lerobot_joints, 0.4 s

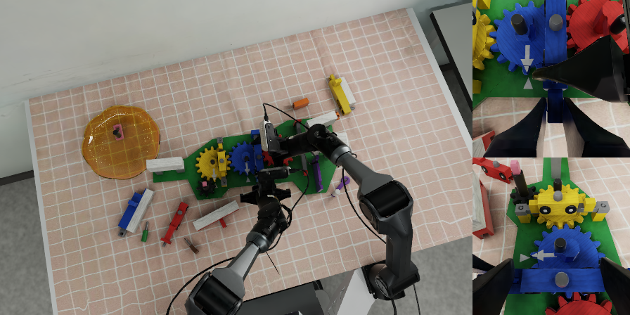R joints 14 126 -84 62 51 -108, 431 -45 64, 11 72 -68, 98 -17 -3, 92. L joints -52 119 -80 35 36 -69, 345 -37 47, 50 -8 -86, -17 -99 -1, 17. Camera 167 97 1180, 25 -7 -97, -27 -96 0
{"right_j1.pos": 13.8, "right_j2.pos": 126.1, "right_j3.pos": -84.4, "right_j4.pos": 62.4, "right_j5.pos": 50.6, "right_j6.pos": -107.6, "right_grip.pos": 91, "left_j1.pos": -51.8, "left_j2.pos": 118.6, "left_j3.pos": -79.7, "left_j4.pos": 35.2, "left_j5.pos": 36.2, "left_j6.pos": -69.1, "left_grip.pos": 16}

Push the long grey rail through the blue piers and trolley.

{"right_j1.pos": 14.3, "right_j2.pos": 125.9, "right_j3.pos": -84.6, "right_j4.pos": 62.4, "right_j5.pos": 49.8, "right_j6.pos": -107.9, "right_grip.pos": 90, "left_j1.pos": -51.6, "left_j2.pos": 118.8, "left_j3.pos": -79.8, "left_j4.pos": 35.9, "left_j5.pos": 35.9, "left_j6.pos": -69.8, "left_grip.pos": 0}
